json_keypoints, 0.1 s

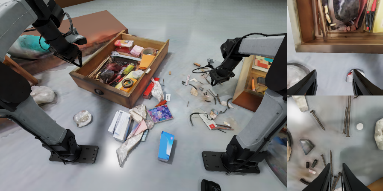R 385 -360 53, 10 -1 -99, 31 -95 4, 17. L 341 348 228, 20 1 -98, -39 -91 -9, 52. Camera -86 -7 557, 60 7 -80, 6 -100 -4
{"right": {"points": [372.4, -358.8, 172.7, 378.7, -342.5, 52.5, 390.3, -378.0, 54.1]}, "left": {"points": [317.2, 345.8, 346.1, 326.6, 314.8, 225.1, 354.8, 380.4, 231.7]}}

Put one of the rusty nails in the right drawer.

{"right": {"points": [372.1, -359.0, 173.2, 376.5, -342.6, 52.9, 387.9, -378.1, 54.3]}, "left": {"points": [317.2, 345.7, 346.0, 326.6, 314.7, 225.0, 354.7, 380.4, 231.6]}}
